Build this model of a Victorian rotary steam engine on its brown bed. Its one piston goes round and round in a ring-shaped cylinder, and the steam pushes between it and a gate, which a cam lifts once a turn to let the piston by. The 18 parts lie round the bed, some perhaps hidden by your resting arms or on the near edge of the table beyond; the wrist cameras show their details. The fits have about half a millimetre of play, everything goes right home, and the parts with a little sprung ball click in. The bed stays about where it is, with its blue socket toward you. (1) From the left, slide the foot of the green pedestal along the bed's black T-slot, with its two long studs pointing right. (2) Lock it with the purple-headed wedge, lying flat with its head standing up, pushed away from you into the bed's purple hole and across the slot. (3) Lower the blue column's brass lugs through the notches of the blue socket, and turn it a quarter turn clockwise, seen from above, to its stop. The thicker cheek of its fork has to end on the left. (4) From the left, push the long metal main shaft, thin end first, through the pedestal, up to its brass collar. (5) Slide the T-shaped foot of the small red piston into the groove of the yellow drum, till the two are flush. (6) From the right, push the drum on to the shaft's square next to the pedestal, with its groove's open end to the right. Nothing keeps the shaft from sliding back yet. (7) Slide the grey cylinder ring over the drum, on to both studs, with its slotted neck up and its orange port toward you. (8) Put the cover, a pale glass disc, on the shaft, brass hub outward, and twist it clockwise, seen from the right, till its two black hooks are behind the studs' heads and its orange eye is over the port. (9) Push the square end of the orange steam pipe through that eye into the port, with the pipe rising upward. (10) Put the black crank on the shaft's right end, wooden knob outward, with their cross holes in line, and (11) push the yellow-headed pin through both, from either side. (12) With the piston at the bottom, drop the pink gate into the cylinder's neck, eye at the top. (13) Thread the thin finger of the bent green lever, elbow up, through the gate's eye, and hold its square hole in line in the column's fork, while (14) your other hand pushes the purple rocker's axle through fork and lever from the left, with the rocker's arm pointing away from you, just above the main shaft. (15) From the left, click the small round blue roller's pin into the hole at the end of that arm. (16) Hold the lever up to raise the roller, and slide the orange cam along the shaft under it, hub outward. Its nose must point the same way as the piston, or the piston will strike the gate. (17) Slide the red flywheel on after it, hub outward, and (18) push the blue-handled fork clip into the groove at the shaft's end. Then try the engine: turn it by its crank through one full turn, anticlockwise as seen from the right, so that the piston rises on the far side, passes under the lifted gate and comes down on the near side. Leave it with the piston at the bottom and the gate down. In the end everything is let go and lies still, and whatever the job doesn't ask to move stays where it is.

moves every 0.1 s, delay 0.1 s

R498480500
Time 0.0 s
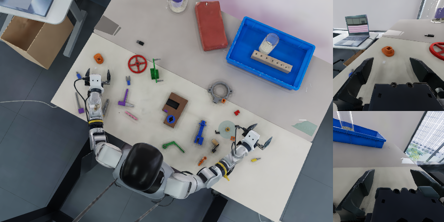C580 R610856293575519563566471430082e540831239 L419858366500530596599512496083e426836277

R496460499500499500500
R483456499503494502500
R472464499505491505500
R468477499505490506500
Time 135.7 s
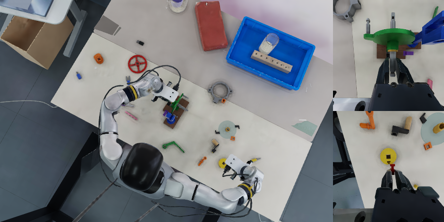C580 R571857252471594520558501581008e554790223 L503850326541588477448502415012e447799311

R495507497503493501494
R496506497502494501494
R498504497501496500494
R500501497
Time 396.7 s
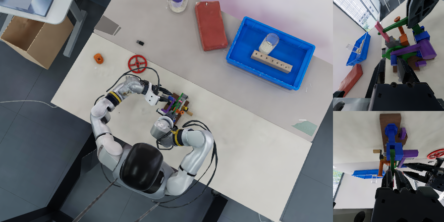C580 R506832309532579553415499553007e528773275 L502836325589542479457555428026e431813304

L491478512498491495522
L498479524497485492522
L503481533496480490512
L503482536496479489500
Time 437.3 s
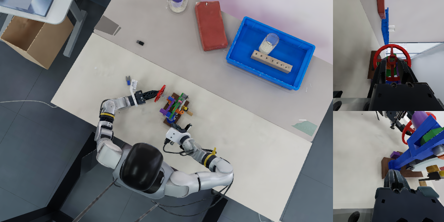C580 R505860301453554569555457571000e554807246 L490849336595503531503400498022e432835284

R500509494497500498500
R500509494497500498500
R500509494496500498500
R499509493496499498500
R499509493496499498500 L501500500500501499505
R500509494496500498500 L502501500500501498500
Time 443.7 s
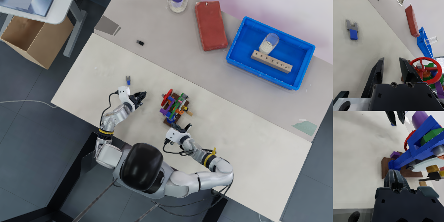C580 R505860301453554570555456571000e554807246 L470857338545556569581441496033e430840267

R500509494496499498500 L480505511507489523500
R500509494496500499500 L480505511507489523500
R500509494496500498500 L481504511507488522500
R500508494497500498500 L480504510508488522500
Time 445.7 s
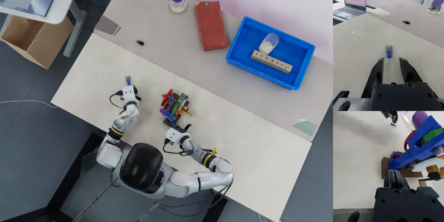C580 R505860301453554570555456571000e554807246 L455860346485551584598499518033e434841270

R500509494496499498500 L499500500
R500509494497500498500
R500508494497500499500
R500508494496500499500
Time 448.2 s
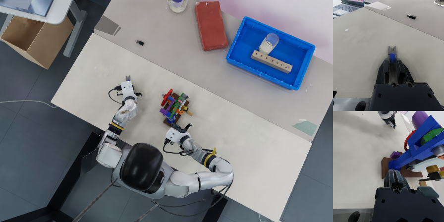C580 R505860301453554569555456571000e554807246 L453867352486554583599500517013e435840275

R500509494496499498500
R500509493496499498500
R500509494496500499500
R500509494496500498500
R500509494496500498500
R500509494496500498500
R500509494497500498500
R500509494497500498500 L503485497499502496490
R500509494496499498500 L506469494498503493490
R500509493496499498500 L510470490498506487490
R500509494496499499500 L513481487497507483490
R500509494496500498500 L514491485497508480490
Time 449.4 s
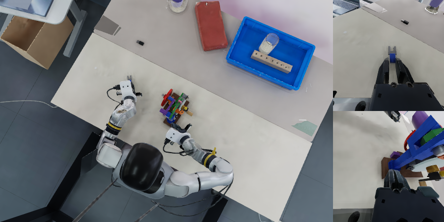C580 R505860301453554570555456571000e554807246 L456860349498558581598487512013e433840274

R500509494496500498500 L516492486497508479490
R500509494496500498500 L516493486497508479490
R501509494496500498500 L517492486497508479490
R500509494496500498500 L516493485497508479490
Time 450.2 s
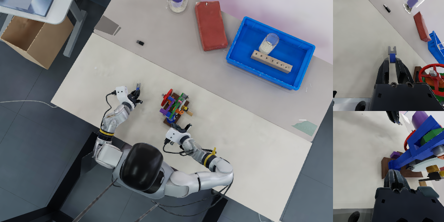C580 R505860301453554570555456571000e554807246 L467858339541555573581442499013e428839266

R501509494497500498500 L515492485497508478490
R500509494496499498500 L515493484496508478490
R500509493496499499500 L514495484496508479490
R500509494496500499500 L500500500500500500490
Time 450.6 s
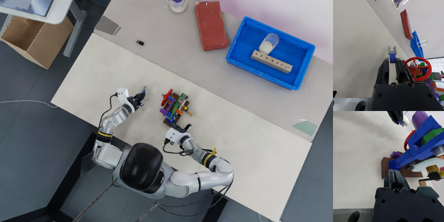C580 R505860301453554570555456571000e554807246 L473855336557546568568427493013e428839265

R500509494496500498500 L500500500500500500490
R500509494496500498500 L490505505500498505490
R500509494496499498500 L493501504
R500509494496500498500 L494501503
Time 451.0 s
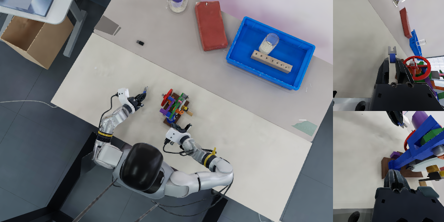C580 R505860301453554570555456571000e554807246 L472855336558546567567426494013e428839265

R500509494496499498500 L498500501
R500509494496499498500
R500509494496500498500
R500508494497500498500 L501500498500501497490
R500508494497499498500 L503499496499502494490
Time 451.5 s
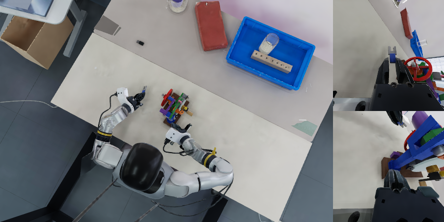C580 R505860301453554570555456571000e554807246 L472855336558546567567426493013e427839265

R501509494496500498500 L505499494498502492490
R500509494496500498500 L506499492497502491490
R500509494496500498500 L505500491497502492490
R500509494496500498500 L504501491497503492490
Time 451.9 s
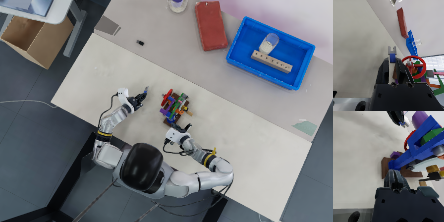C580 R505860301453554570555456571000e554807246 L475853335564540565559420491013e428839264

R500509494496500498500 L503503491497503492490
R501509494497500498500 L503503490496503491490
R501509494496500498500 L502503490496502491490
R500509494496499498500 L502504489496502492490
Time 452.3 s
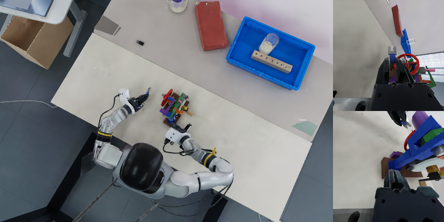C580 R505860301453554570555456571000e554807246 L478852333571534562550414490013e428840264

R500509494496499498500 L501505489496502493490
R500509494496499498500 L500500500500500500490
R500508494496499498500 L500500500500500500490
R500509494496499498500 L495501502
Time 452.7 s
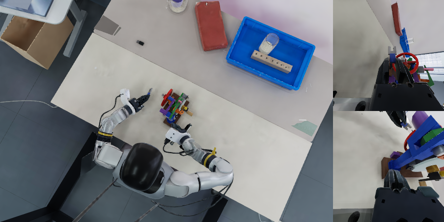C580 R505860301453554570555456571000e554807246 L478852333571535561550414491013e429840264

R500509494497500499500 L495501502
R500508494497500499500 L496502502
R500508494497500498500
R500509494496499498500
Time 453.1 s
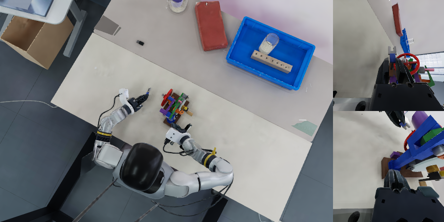C580 R505860301453554570555456571000e554807246 L477853334571535561550414491013e428839264

R500509494496499498500
R500509494496500498500
R500509494496500498500 L504498499499503496490
R500509494496499498500 L506497497497505492490
R501509494496499498500 L508497497496507490490
R500509494496499498500 L506498497497505492490
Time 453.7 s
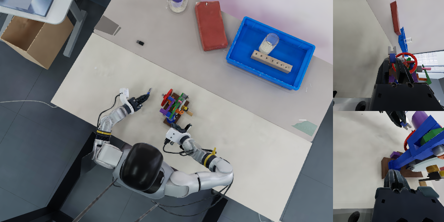C580 R505860301453554570555456571000e554807246 L479852333576531557543410491013e428839266

R500509494496499498500 L506498496497505492490
R500509494496499498500 L506498495497505491490
R500509494496500498500 L507498494496507490490
R500508494497500498500 L505499496497505493490
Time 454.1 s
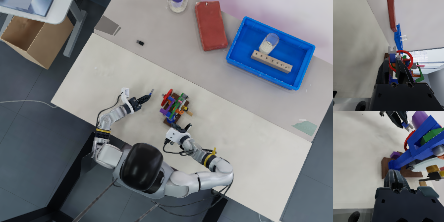C580 R505860301453554570555456571000e554807246 L481851332582524551533406491013e427839267

R500508494497500498500 L505499494497505492490
R500509494496500498500 L506499493497506491490
R500509494496499498500 L507499492496507490490e506502505
R500509494496499498500 L505499493497506492490e507502504
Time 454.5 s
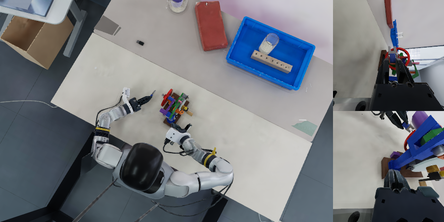C580 R505860301453554570555456571000e554807246 L483851330588517545523403493013e427839269

R500509494496500498500 L504499493497505492490
R500509494496499498500 L503501494497506493490
R500508494496499498500 L505500493496507491490
R500509494497500498500 L504501493497506494490
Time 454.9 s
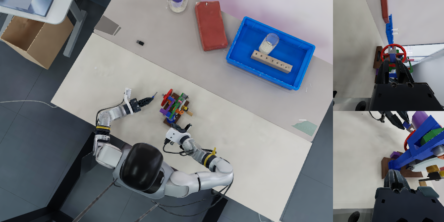C580 R505860301453554569555456571000e554807246 L484850328592509539512401495013e429839270

R500508494497500498500 L505502492497506494490
R500509494497500498500 L505501492497506492490
R500509493496499498500 L506501491496507491490
R500510493496499498500 L505502492496506493490
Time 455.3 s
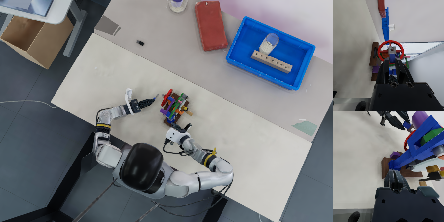C580 R505860301453554569555456571000e554807246 L485849326595501533501400498013e429839272

R500509493496500499500 L506502494498503497490
R500509494496500499500 L506503494499500500490
R500509494496500498500 L508502494500498500490
R500509494496500498500 L508501494e510506489
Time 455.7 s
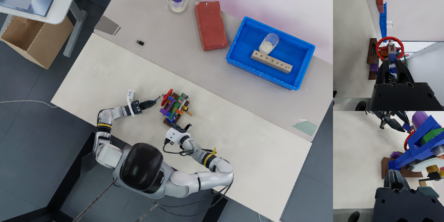C580 R505860301453554570555456571000e554807246 L487850324595498531498400500013e430839272

R500509494496499498500 L507501496500498501490
R500509494496500498500 L504502497
R500509494496500498500 L501502498
R500508494496499498500 L501502498
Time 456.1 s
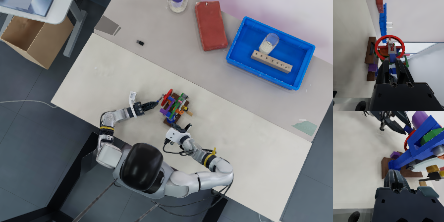C580 R505860301453554570555456571000e554807246 L489849323594498533498400500013e432840270

R500509494496500498500 L501502499
R500509494496500498500 L501502499
R501509494497500498500 L500502499
R501509494497500498500
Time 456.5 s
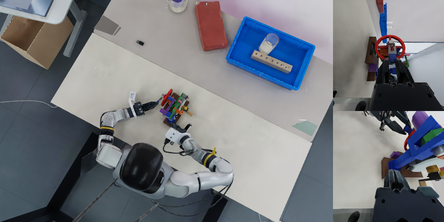C580 R505860301453554570555456571000e554807246 L489849323594499533499400500013e432840270

R500509494496499498500
R500509494496499499500
R500509494496500499500
R500509494496500498500 L502501500
R500509494497500498500 L503502500501499500490
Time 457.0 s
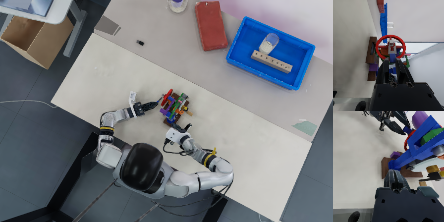C580 R505860301453554569555456571000e554807246 L489850323594499533499400500013e432840269

R500509494496500498500 L504501501501498500490
R500509494496500498500 L503500501501497500490
R500509493496499498500 L503499502500497500490
R500509494496500498500 L503500502500496500490
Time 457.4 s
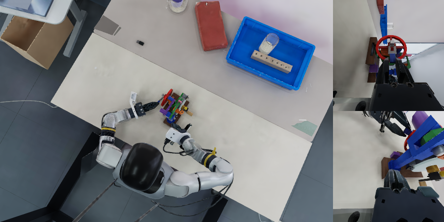C580 R505860301453554569555456571000e554807246 L490850323593499535499400499013e434841268

R500509494497500498500 L503499503500496500490
R501509494497500498500 L502499503500496500490
R500509494496500498500 L503499503500496500490
R500509493496499499500 L503499503500496500490
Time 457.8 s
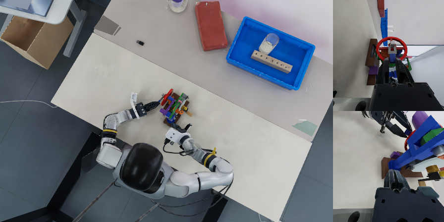C580 R505860301453554569555456571000e554807246 L491850324592499539499400499013e435841267

R500509493496500498500 L503499502
R500509494496500498500
R500509494496500498500
R501509494496500498500
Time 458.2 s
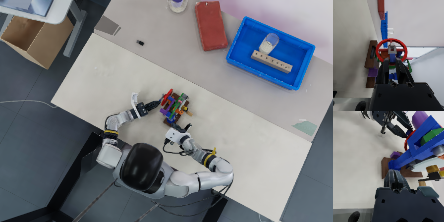C580 R505860301453554570555456571000e554807246 L492850325591499542500400499013e436842266

R501509494496500498500
R500509494496500498500
R501509494496500498500
R501509494496500498500
R501509494496500498500 L501500501
R501509494496500498500 L502499503
R500509494496500498500 L503499505501499500490
R500509494496500498500 L503500505
R501509494496500498500 L502500505
R501509494496500498500 L502500505
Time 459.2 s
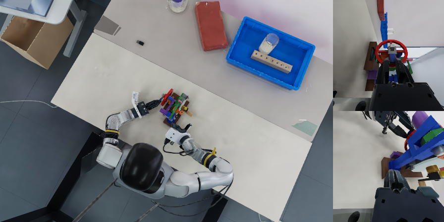C580 R505860301453554570555456571000e554807246 L493850326590499543500400498013e437842267

R501509494496500498500 L502500504
R501509494496500498500 L501500504
R501509494496500498500 L501500504
R500509494496499498500 L500499504
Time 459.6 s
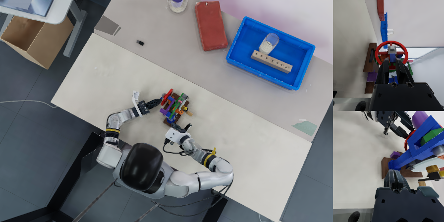C580 R505860301453554570555456571000e554807246 L493850327590499543500400499013e437842268

R500509494497499498500 L500499503
R500509494496499498500 L499499502
R500509494496500498500 L499499502
R500509494496500499500 L499499502
R500508494496499498500 L499499502
R500508494496499498500 L499499502
R500509494496499498500
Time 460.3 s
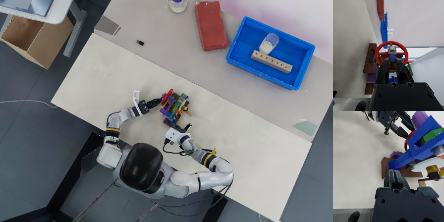C580 R505860301453554569555456571000e554807246 L493850327591500542500400498013e437842268

R500509494497500499500
R500509494497500499500
R500508494497500499500 L500499502
R500509494496500498500 L500499502
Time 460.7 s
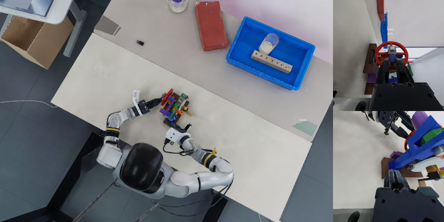C580 R505860301453554570555456571000e554807246 L493850328591499542500400499013e438842269

R500509494496500498500 L500499503500499499490
R500509494496499498500 L500499503
R501509494496499498500 L500499503
R501509493496499498500 L500499502
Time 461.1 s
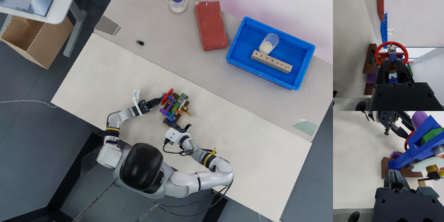C580 R505860301453554570555456571000e554807246 L494850328591499542499400499013e438842269

R500509493496500498500 L500499502
R500509493496500498500 L500499502
R501509494496500498500 L500499502
R501509494496500498500 L500499502
R501509493496500498500
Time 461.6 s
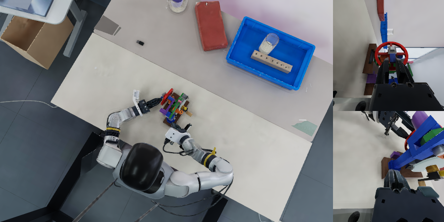C580 R505860301453554570555456571000e554807246 L494850328590499543499400499013e438842269

R501509493496499498500
R501509493496500498500 L499499500501499500514
R501509493496500498500 L499499499501499500512
R501509493496500498500 L499499499501500500509
R501509493496500498500 L503502493499503501500
R506495495497499500500 L494503495498503501500
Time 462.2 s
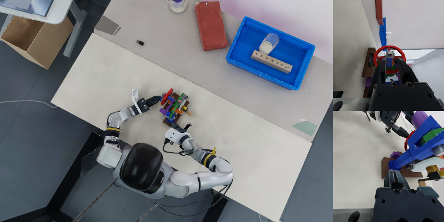C580 R505860301453554570555456571000e554806245 L492849330589497546498400497023e437842269

R510480497498499501500 L486503498498504501500
R510474497 L484503499498504500500
R511472497498498507536 L488501501501505503500
R518476495496497510536 L491497503504507507500
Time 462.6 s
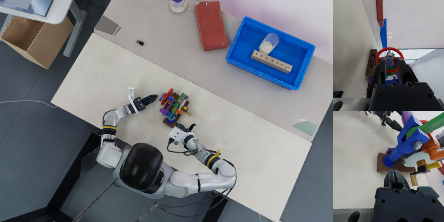C580 R510856300454557568554458572005e555801243 L488849332589498545500400497023e435841271

R525479495496498510526 L493496503505507509500
R528481500494497511507 L495497503506508510526
R530483503492497513500 L496497503507508512526
R527486505494498512500 L497500503506507511515
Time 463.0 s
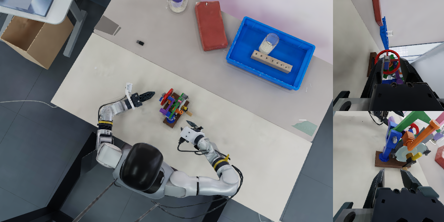C580 R521850299445558561556472578035e556796238 L485845336592504539510401486048e431838277

R524492510493499513500 L498500502507508512500
R522497516491498515500 L497499504508509514500
R515504521491499514500 L496498505508509515500
R509505521494500511500 L497501502505507512500
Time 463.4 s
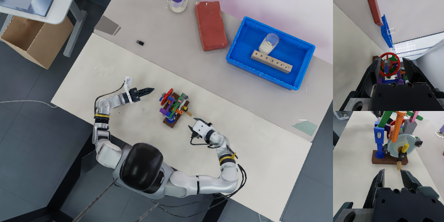C580 R527850302436555553557488581035e556798241 L484842339594511534520405475049e429834283

R503506518496500508500 L497504500503505509500
R502506515497501506500 L497504500503505507500
R502505512498501505500 L497504500502504507500
R502503508498501504500 L497505499501503506500
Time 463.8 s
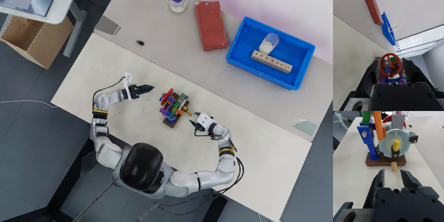C580 R527853308431552549557498582035e554804248 L484841340594516530526409467049e427831287

R502500505 L496504499501503507500
R502497503 L496502501503504508500
R501497502 L496500503504505509500
R500497501 L496502503504505509500
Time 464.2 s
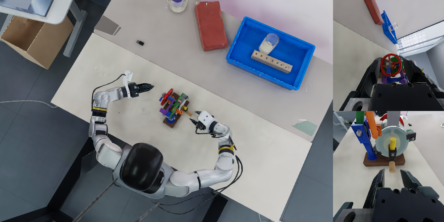C580 R528854309430552549557501582035e553805250 L483839342594521527530413461049e426829290

R499497502 L495504501502504508500
R499498501 L496506499500502506500
L496506498499501504500
L497505498499500503500
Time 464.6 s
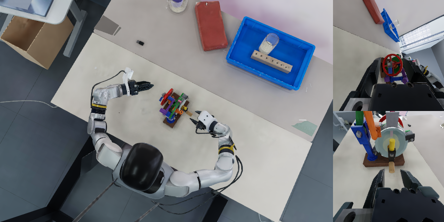C580 R528854310430551549558501582035e553805250 L483839343594524525533416457049e426827292

L497505498
L497504498
L497504499
L497503500
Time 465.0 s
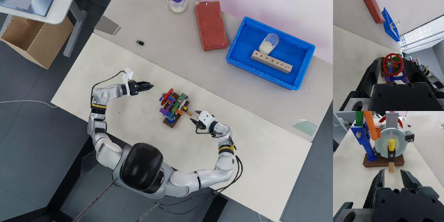C580 R528854310430551550558501581035e553805250 L483839342593526525534416458049e426827292

L498502500
hold
hold
hold
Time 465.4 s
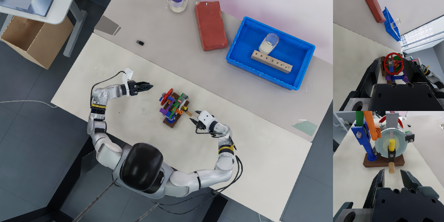C580 R528854310430551549558501581035e553806250 L482840342593527525535416458049e426827292

hold
R496504503502499499500
R493507505503499499500
R492509506504499499500
R497506504
R498505504
